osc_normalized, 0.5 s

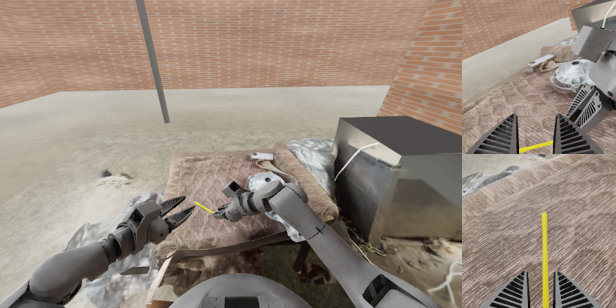R 521 84 141, 39 58 -71, 82 -57 -1, 29. L 449 183 279, 81 -49 -33, -58 -76 -29, 43. Base. Camera 38 24 754, 84 0 -54, -1 -100 -1

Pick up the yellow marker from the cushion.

[0.067, 0.088, -0.142, 0.009, -0.001, 0.007, 0.51, 0.000, 0.000, 0.000, 0.000, 0.000, 0.000, 0.26, 0.000, 0.000, 0.000]
